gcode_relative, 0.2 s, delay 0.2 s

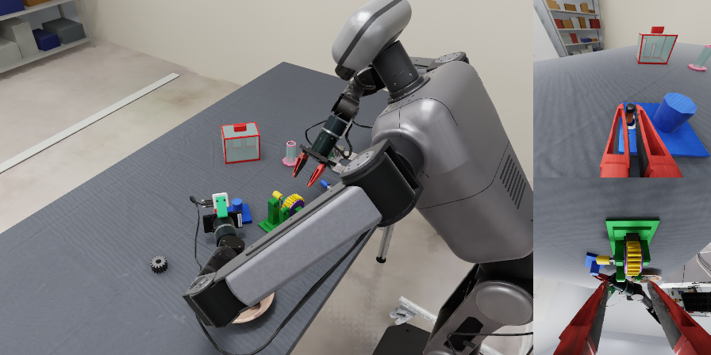R 292 -56 139, 17 62 -76, -96 28 0, 54. L 477 111 44, 68 -68 -27, -71 -71 0, 10. Camera -140 808 906, 42 -66 -63, -84 -54 0

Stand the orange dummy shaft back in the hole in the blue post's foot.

T1 G91 G1 X0.0 Y0.0 Z0.0 A0.0 B0.0 C0.0 S55.1
T2 G91 G1 X-0.3 Y-0.2 Z-1.4 A0.0 B0.0 C0.0 S0.0
